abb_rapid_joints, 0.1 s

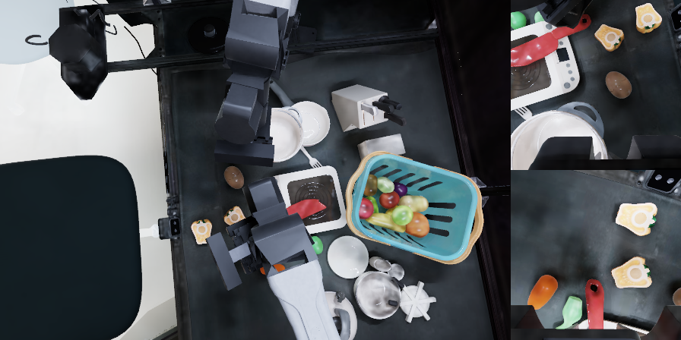R joints 2 131 118 -81 -19 -95, -102 -37 80, -30 -12 -95, -29 96 -3, 44. L joints -5 83 66 -50 -4 -8, -108 181 129, -9 -39 -92, -97 23 0, 7. Camera -119 31 704, 1 11 -99, 99 -14 0
T_ROB_R: MoveAbsJ [1.6,130.5,118.4,-80.9,-18.5,-95.0], vmax, fine, tool0;
T_ROB_R: g_MoveTo 44.5;
T_ROB_L: MoveAbsJ [-5.4,83.2,66.5,-49.8,-3.6,-8.1], vmax, fine, tool0;
T_ROB_L: g_MoveTo 7.1;

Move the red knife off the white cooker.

T_ROB_R: MoveAbsJ [1.8,130.5,117.9,-80.3,-18.6,-94.7], vmax, fine, tool0;
T_ROB_R: g_MoveTo 44.4;
T_ROB_L: g_MoveTo 2.1;
